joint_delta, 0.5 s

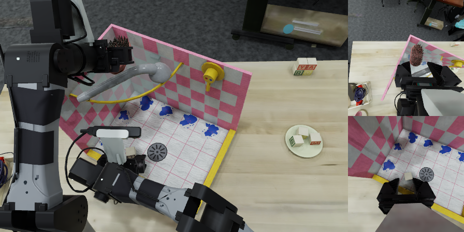R joints 69 145 124 -50 41 61, 316 232 33, 70 1 -72, 1 -100 0, 53. L joints 0 102 130 -73 8 -1, 452 226 349, 69 -13 -72, -7 -99 11, 73. Camera 8 7 843, 49 9 -87, 5 -100 -7

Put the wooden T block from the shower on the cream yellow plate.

R492501505492507512465 L500500500500500500499
